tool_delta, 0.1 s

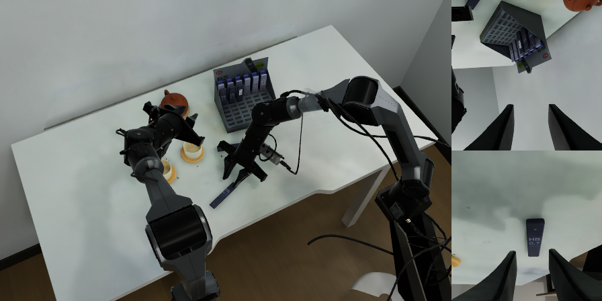R 20 1081 595, -41 81 -42, 73 2 -69, 31. L -93 865 661, 39 50 77, -83 -17 53, 31. Camera 1123, 0 84 54, 100 0 0

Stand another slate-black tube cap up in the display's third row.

R506505512498500501501 L500500500500500500501
